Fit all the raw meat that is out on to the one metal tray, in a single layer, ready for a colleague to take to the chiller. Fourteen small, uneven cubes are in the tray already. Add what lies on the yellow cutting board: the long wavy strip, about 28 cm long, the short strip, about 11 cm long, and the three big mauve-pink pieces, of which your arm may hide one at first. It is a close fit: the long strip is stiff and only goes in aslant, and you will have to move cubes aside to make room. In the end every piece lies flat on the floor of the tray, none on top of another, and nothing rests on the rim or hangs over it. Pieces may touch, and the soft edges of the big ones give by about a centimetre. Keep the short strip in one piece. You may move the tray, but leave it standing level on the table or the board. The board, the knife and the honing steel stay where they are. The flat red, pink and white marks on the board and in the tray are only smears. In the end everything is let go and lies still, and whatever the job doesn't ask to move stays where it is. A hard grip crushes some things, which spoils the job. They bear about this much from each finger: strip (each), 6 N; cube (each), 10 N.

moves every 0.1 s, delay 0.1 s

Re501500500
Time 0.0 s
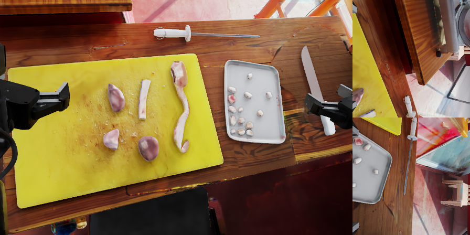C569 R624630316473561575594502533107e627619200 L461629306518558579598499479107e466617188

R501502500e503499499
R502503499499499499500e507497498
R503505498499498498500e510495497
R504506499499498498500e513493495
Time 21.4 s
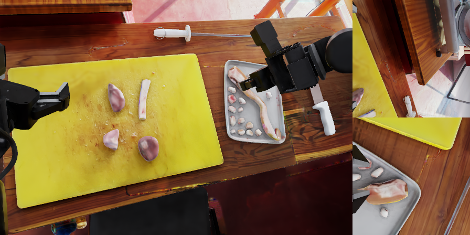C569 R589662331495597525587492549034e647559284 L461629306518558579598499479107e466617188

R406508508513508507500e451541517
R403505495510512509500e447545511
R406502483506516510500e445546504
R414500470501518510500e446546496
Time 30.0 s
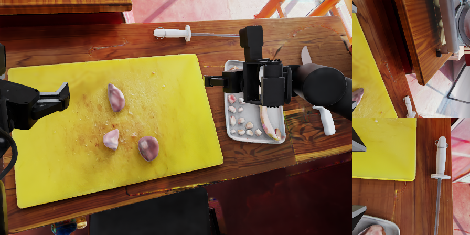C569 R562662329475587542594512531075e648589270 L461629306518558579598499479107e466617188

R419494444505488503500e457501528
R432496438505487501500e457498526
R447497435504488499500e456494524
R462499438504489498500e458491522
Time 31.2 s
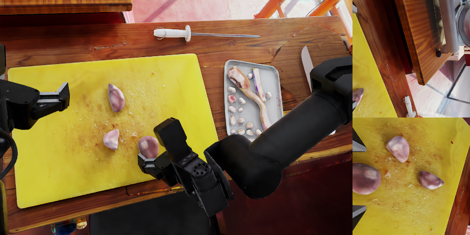C569 R523662277465582544579501561075e610583291 L461629306518558579598499479107e466617188

hold
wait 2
R496506504
R493513508500502500500
R494518508
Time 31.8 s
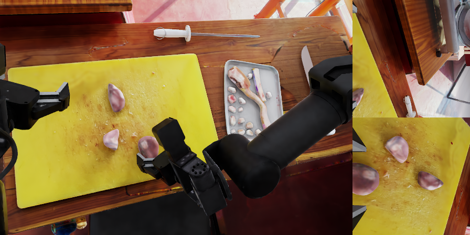C569 R522663279465582545579500561075e609583291 L461629306518558579598499479107e466617188

R495519506e502517491
R498518503e505519490
R500518501
R501512500499501500471
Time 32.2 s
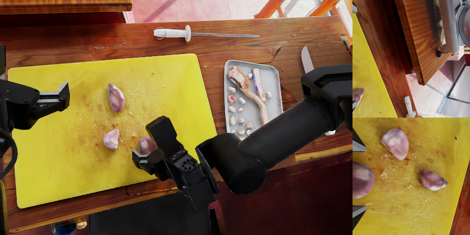C569 R520670281465582545580501560075e609588289 L461629306518558579598499479107e466617188

R501505500500501500471
R500502499500501500480e504507495
R501502499499500499491e504506496
R502491500499500499493
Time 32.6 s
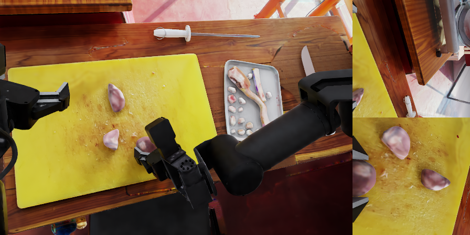C569 R520671281465582546580501560053e609590287 L461629306518558579598499479107e466617188

R502479500500500500494
R507466506500500500494
R513461511500500500504
R513466514e523482506
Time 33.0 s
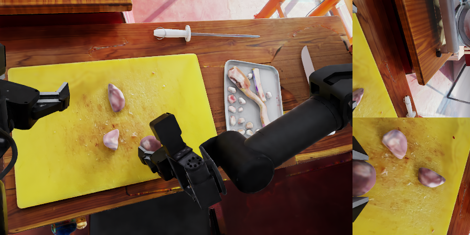C569 R522663281466583544580501559053e613586289 L461629306518558579598499479107e466617188

R512475511e521486503
R507488506
R502495503
hold
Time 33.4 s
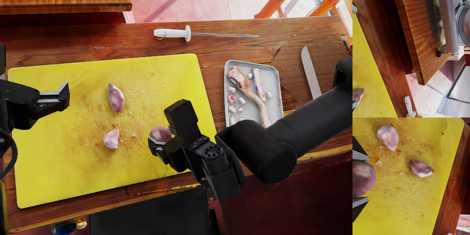C569 R526655285466583545581501559053e619581291 L461629306518558579598499479107e466617188

hold
hold
hold
hold
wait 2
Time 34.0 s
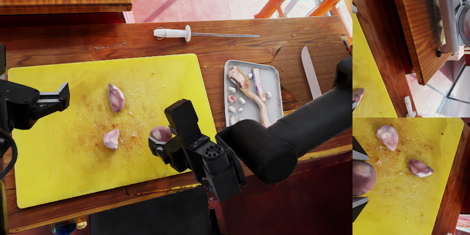C569 R526655285466583545580501559053e620581291 L461629306518558579598499479107e466617188

hold
R498499501e501501499
R494497504499500503500e504504497
R489494508499501506500e508507495
R487492514499502508500e511510492
R485490519499502510500e515513489
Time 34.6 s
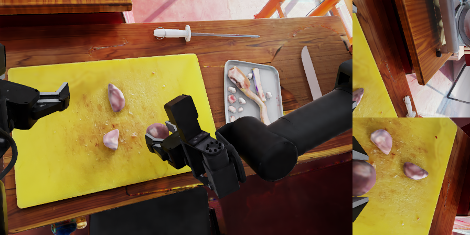C569 R523653287461581545580506559053e622583289 L461629306518558579598499479107e466617188

R487489527499502511500e518515486
R492490534499503511500e521517483
R500491542501505510500e523517480
R510494548501506509500e525517477
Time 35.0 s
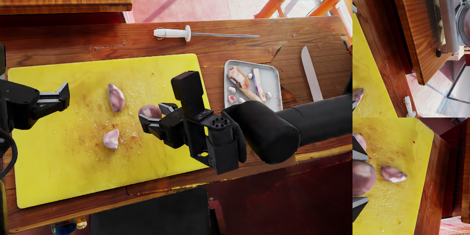C569 R519648298450574546580518558053e629589283 L461629306518558579598499479107e466617188

R521498551501506507500e528515475
R535503555502507505500e529512473
R548508555502507502500e531510471
R562514553501507499500e531507469
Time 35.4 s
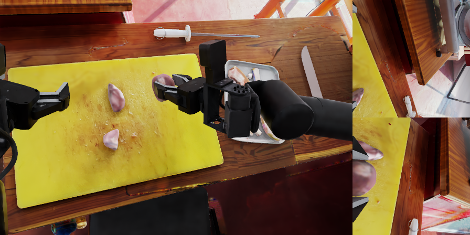C569 R529647319447567551581524553053e640594272 L461629306518558579598499479107e466617188

R573517549501507497500e531503469
R583520543500508495500e530499469
R589521535499507493500e529496470
R593520527498506492500e527492472
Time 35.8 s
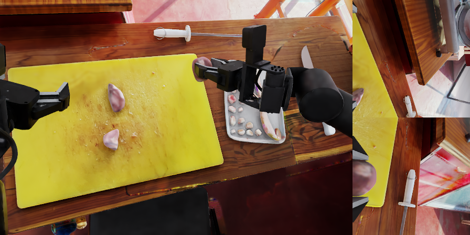C569 R560654337455569556587518547053e652595260 L461629306518558579598499479107e466617188

R594517520497506491500e525490474
R591514513497506490500e522488477
R584510508496506491500e519487480
R576507503496505492500e516488483
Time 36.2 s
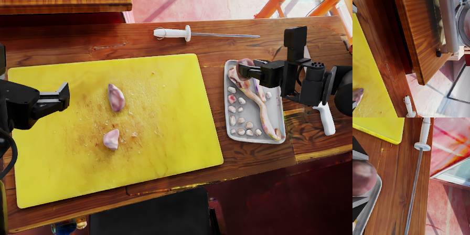C569 R597660343469577556591508540053e662591250 L461629306518558579598499479107e466617188

R565503501497504493500e513488485
R552501499497503495500e510490489
R538500498497502497500e507492492
R523500499499502498500e504495496
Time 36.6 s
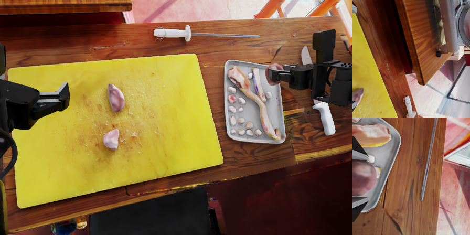C569 R621661343478582553593502536053e667586244 L461629306518558579598499479107e466617188

R509500500e502498498
hold
hold
hold
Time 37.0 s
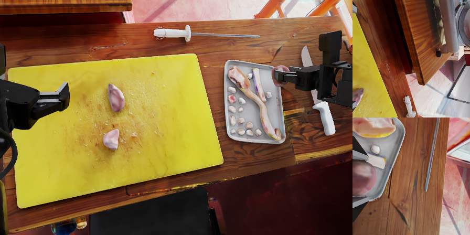C569 R625661342480582553594501534053e667586243 L461629306518558579598499479107e466617188

hold
R498509507500502500500
R496518513500505500500
R494525509499503501500
R496527504
R498523501
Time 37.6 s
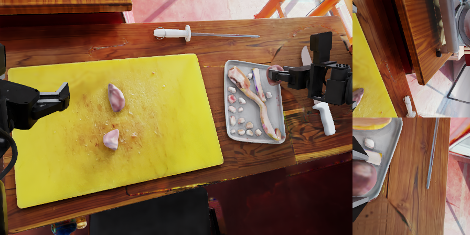C569 R625669346482582554595500531053e664591245 L461629306518558579598499479107e466617188

R497519499
R498511500500501500514e499498504
R498505499500501500509e502495505
R499502499499499500505
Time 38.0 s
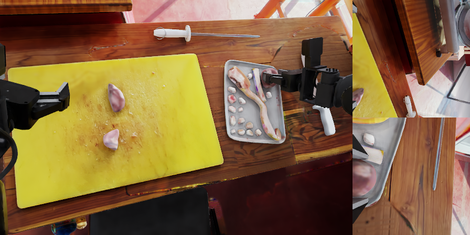C569 R624675346483582554596501530059e662593247 L461629306518558579598499479107e466617188

hold
R500490500
R500481499
R492470501501500500510
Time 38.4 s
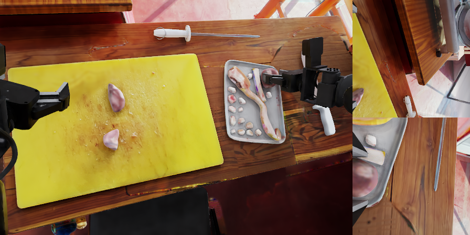C569 R624673346482583553595501530062e663591247 L461629306518558579598499479107e466617188

R485466500501500500510
R482471500501499500507
R485477501
R491488500
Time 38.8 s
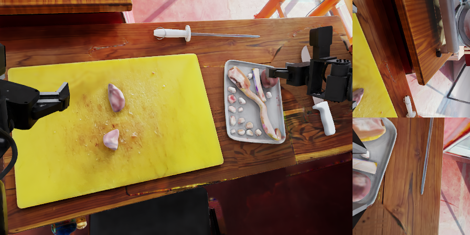C569 R620662345483583554596500529071e665588247 L461629306518558579598499479107e466617188

R497495501
hold
hold
R495501500e499501502
R483504499500499502500e495504504
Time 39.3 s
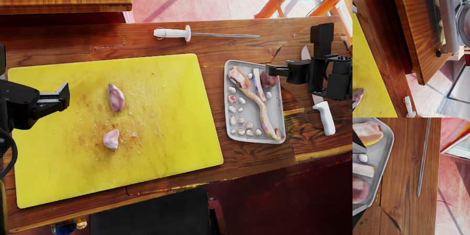C569 R618660346483582554595500530071e664588248 L461629306518558579598499479107e466617188

R465507498500497504500e491510507
R448510496501496505500e486514511
R433511494502495506500e481516514
R419510489502494506500e476518517
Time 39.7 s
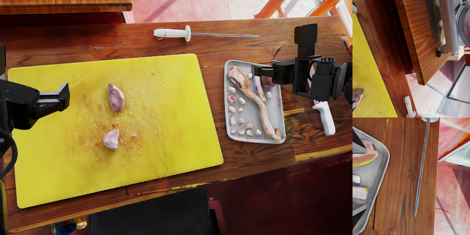C569 R603663345478581555594504533071e660592251 L461629306518558579598499479107e466617188

R408507484502493507500e472518520
R399502478502491508500e468517523
R396499470503489507500e464515525
R396494462503489506500e461512526
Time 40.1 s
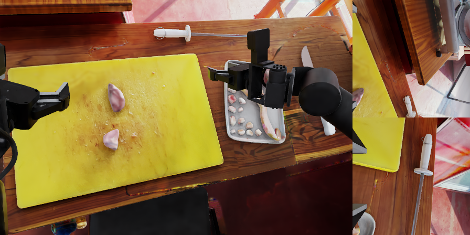C569 R566665339465576555590511542071e649599260 L461629306518558579598499479107e466617188

R400491454503488505500e459508527
R405489448504487504500e458504527
R416489443504487503500e457500526
R428491439504487502500e458497524
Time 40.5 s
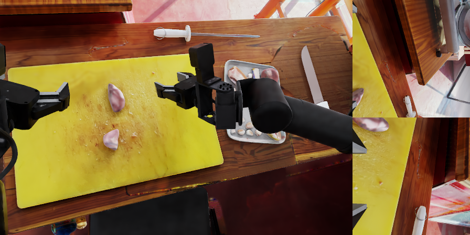C569 R527662322452570553582514556071e632602270 L461629306518558579598499479107e466617188

R442493440505488500500e460494522
R455496442505488498500e462492520
R466499447506489498500e465490517
R477501454506491497500e469489514
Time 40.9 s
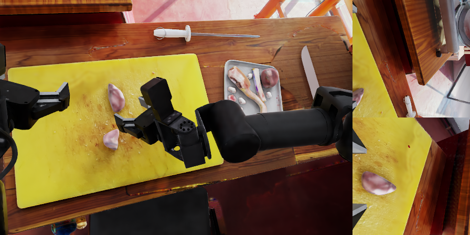C569 R504659299444567549572510568071e617600279 L461629306518558579598499479107e466617188

R486504461505491497500e474489512
R492504471504493497500e480490509
R497504480503495497500e485493506
R498502487502497499500e491495504
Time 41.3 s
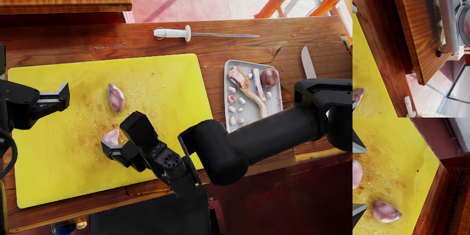C569 R498661285443566548566502576071e607596283 L461629306518558579598499479107e466617188

R499500495e496498502
hold
hold
hold
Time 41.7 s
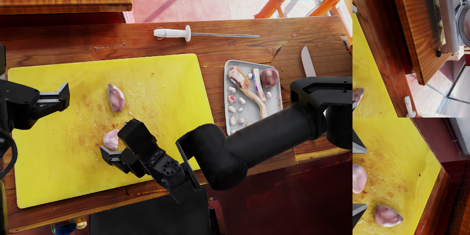C569 R498661283442566548564501576071e605596284 L461629306518558579598499479107e466617188

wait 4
R497507503
R493514507500501500500
R493519508
R495520505e498516487
R498519502e501517486
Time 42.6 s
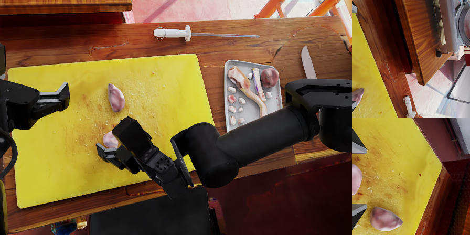C569 R495665286442565549564500577071e603598283 L461629306518558579598499479107e466617188

R501520500
R501513501499502500465
R501505500500501500465
R500501499500500500475
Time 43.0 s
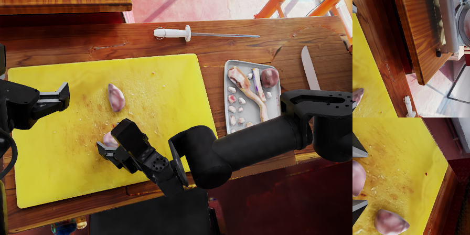C569 R495671286443566549565501576053e603602279 L461629306518558579598499479107e466617188

R501501500500500500491e503505495
R501490500500500500493e506502498
R502479500499501500494
R507466504500500500494
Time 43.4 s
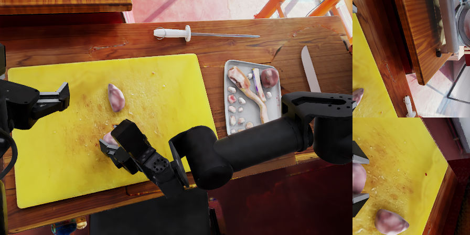C569 R495669285443566549565500576043e605602279 L461629306518558579598499479107e466617188

R515460507500500500504
R517467508501500501490e523489508
R514476507e521493503
R509489504500500500504
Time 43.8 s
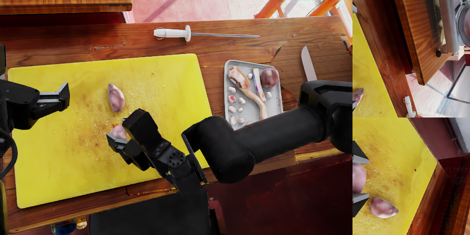C569 R501656287443566548565501576043e611597282 L461629306518558579598499479107e466617188

R503495503
R500498502
hold
hold
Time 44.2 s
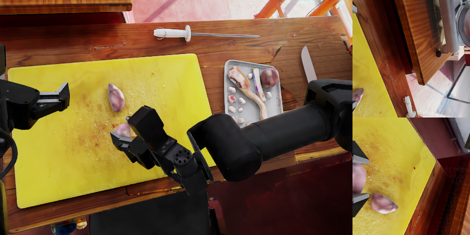C569 R502654287443566548565501576043e613596283 L461629306518558579598499479107e466617188

hold
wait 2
R501500500501500500490
hold
R500501499500500500504
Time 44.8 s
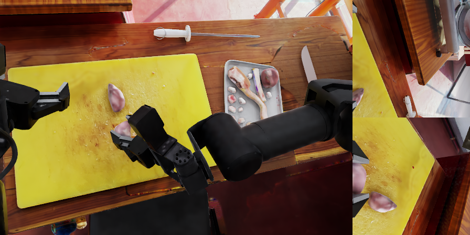C569 R502654288443566549565500576043e613596283 L461629306518558579598499479107e466617188

hold
R500501500500500500490
hold
R500500500500500500504
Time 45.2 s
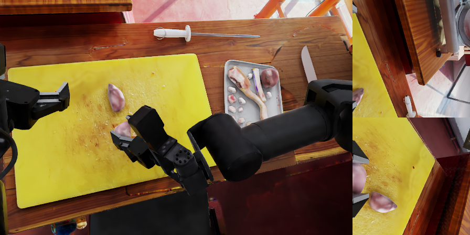C569 R502654288443566549565500576043e613596283 L461629306518558579598499479107e466617188

R501501501e501500500
R503502506500500501490e505499500
R506505513500500502490e510497501
R509508521501500503504e514495501
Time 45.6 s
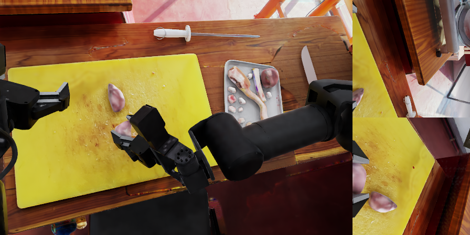C569 R503654289442565548565501576043e615596283 L461629306518558579598499479107e466617188

R513509527501499503500e518493502
R518509532502498503490e522491502
R523508537503498503490e525489501
R527508539503497504504e527488500
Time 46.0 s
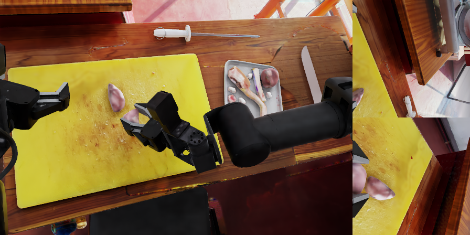C569 R508658299437561547562504578043e623593282 L461629306518558579598499479107e466617188

R532507540503496504500e530486498
R538506541504495503490e531485497
R542504539504494503490e532484495
R547502536504493502490e532483493
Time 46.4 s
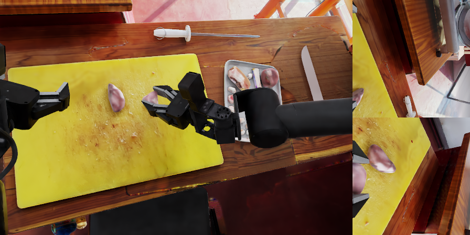C569 R521661313429555544555504584044e635588281 L461629306518558579598499479107e466617188

R552501533505492501490e533482491
R556500528505491500490e532481488
R560500522504490498490e531481486
R562499516503489497490e530481485
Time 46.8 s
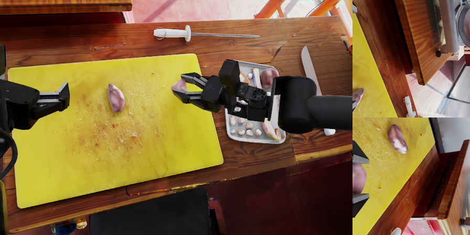C569 R542661323422552535541500591044e648581276 L461629306518558579598499479107e466617188

R564498510502489497490e528481483
R565498504502489496504e526482482
R564498498501489495500e524483481
R562498494500490495490e522485481
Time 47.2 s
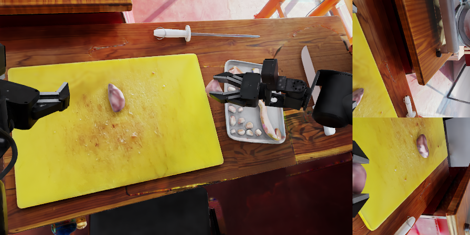C569 R568661323419555521523497597044e659574269 L461629306518558579598499479107e466617188

R559498491499491494490e519486481
R555499488498491494490e516488482
R549497488499492495504e513489484
R542498489499494496500e511491486
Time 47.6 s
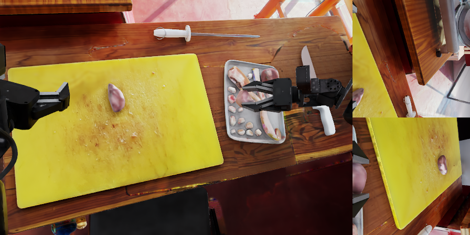C569 R591661317422562507508498600043e666568261 L461629306518558579598499479107e466617188

R534498490498495496490e509493488
R525498492499497497490e506495491
R514497497500499499504e504496495
R506498500e501499499
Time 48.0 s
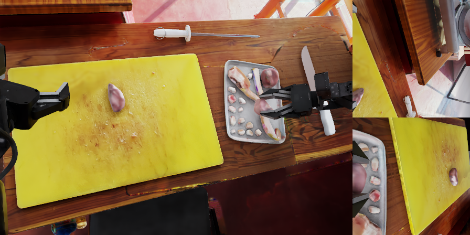C569 R603661312425566501501501600043e669566257 L461629306518558579598499479107e466617188

R502499501500500500490
R500499502
R500499501500500500504
hold
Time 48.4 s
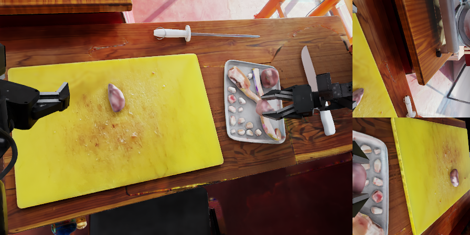C569 R604661312425566500501501600043e670566256 L461629306518558579598499479107e466617188

R500498501500500500490
R500498502
R500499501500500500504
hold
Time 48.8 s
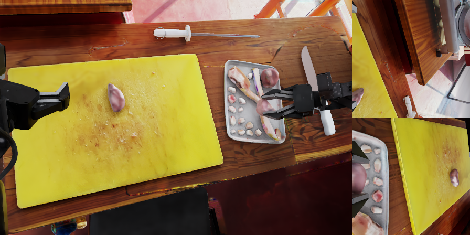C569 R604661312425566500501501600043e670566257 L461629306518558579598499479107e466617188

R500500500500500500490
R493508500
R487517500500500500504
R489525498
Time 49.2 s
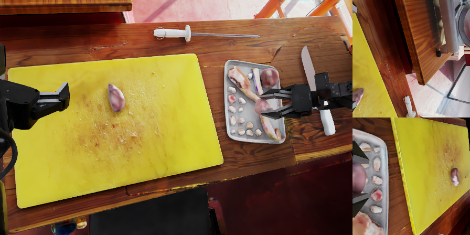C569 R603662313425566501501500600043e669567258 L461629306518558579598499479107e466617188

R496529497500500500490
R500526497
R501522497499500500504
R500512498499500500514
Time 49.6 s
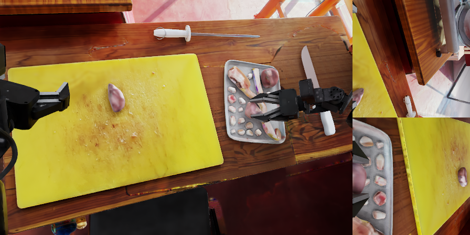C569 R601672312425566501501500600043e665572262 L461629306518558579598499479107e466617188

R500505498500500500509
R499501499500500500505
hold
R500491499
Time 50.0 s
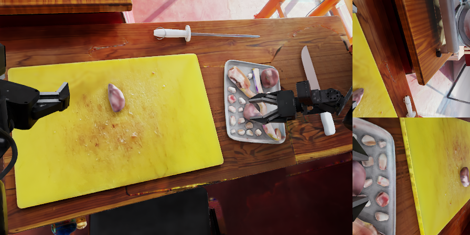C569 R601674312425566501501500600052e664573263 L461629306518558579598499479107e466617188

R500481499
R493470500500500500504
R485466499
R483470499
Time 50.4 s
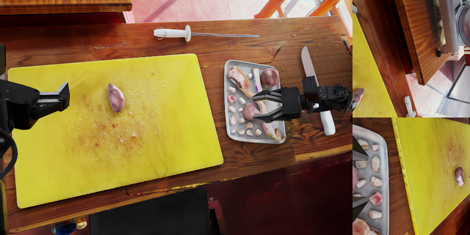C569 R599666312425566500502502600054e667569260 L461629306518558579598499479107e466617188

R486477500
R492488500
R497495500
hold
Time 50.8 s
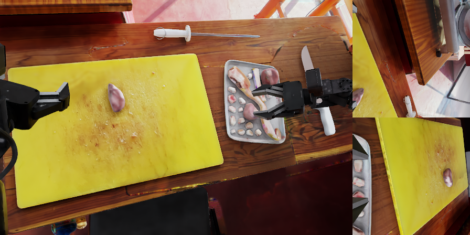C569 R594658312425566500501501600055e669565258 L461629306518558579598499479107e466617188

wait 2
R499500501501501500500e500500500
R493501505501502501500e498502503
R485502509502503502500e495505507
R476503514503505503500e491507511
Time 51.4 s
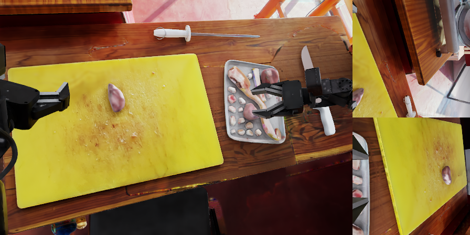C569 R592658313424565503503499600055e668565259 L461629306518558579598499479107e466617188

R469503517503507503500e489510514
R462504520503508504500e486512517
R455503520504509505500e482515519
R451504520504510505500e479517519
